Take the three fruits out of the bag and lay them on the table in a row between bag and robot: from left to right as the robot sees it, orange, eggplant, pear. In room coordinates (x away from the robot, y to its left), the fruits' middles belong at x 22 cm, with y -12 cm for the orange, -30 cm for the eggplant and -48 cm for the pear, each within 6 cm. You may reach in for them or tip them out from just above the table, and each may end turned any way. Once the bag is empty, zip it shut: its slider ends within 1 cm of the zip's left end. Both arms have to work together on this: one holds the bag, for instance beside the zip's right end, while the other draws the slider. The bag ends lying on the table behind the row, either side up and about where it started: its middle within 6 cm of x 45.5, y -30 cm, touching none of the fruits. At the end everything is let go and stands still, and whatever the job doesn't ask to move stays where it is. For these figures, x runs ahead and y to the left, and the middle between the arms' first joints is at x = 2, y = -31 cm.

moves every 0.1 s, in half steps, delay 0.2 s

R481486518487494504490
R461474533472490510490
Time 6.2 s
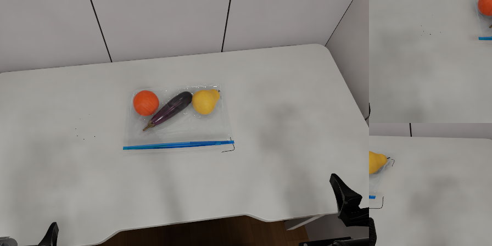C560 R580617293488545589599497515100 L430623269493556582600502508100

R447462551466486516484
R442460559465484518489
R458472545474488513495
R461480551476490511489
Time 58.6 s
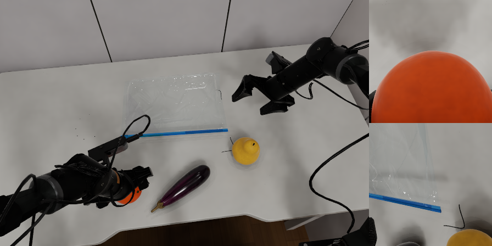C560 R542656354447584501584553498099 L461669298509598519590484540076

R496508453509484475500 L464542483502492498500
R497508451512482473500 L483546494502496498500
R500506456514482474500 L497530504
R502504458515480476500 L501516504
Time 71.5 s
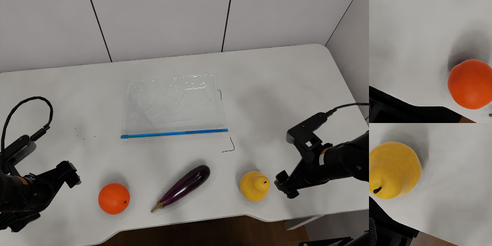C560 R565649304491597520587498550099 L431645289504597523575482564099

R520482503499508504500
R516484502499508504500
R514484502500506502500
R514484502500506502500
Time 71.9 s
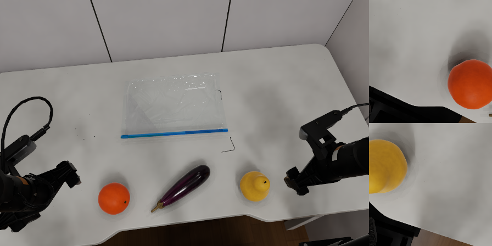C560 R570648304491597521589498545099 L431645289504597523575482564099

R512484504500506502500
R510486503499506504500
R504488501
R500490500
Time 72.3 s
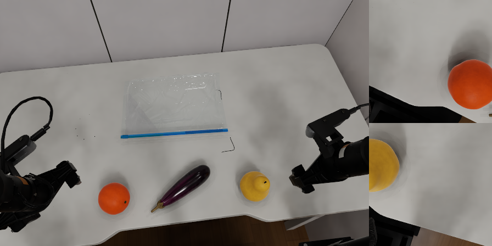C560 R572647305492598521590498543099 L431645289504597523575482564099

R498490500
R496490501
R496490501
R496490501
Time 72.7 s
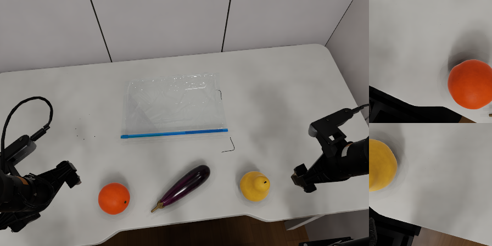C560 R573646305492598521591499542099 L431645289504597523575482564099

R496490501
R496492499
R496492499
R496492499
R496492499
R496492499
R496492501
R498494502
hold
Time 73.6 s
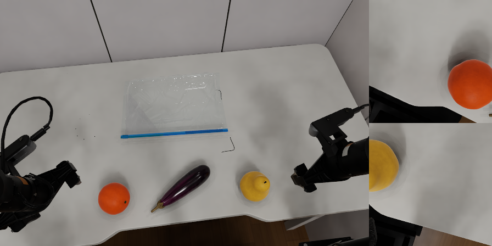C560 R572646304491597521591500542099 L431645289504597523575482564099

hold
hold
hold
hold
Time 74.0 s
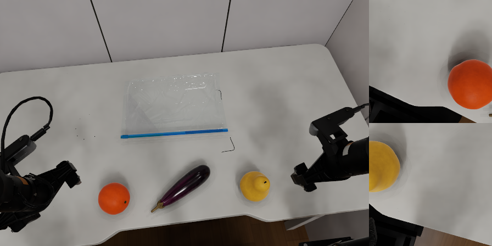C560 R572645305491597521591500542099 L431645289504597523575482564099

hold
hold
hold
hold
